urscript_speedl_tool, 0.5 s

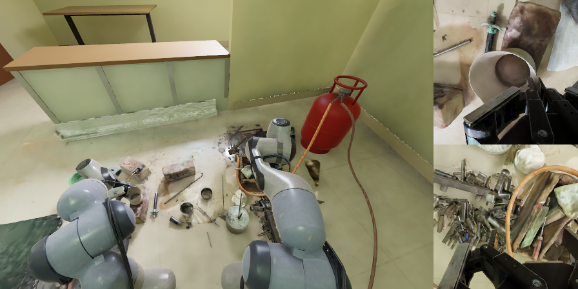R 266 751 544, 5 100 4, -42 -2 91, 88. L -548 937 502, 16 98 7, -90 18 -39, 7. Camera 1115, 0 71 71, 100 1 0

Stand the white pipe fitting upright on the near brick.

speedl(in_tool([0.000, 0.000, 0.001, 0.00, 0.00, 0.00]), a=5) # right
rq_move(0) # right
speedl(in_tool([-0.001, 0.000, -0.001, 0.00, 0.00, 0.00]), a=5) # left
rq_move(151) # left
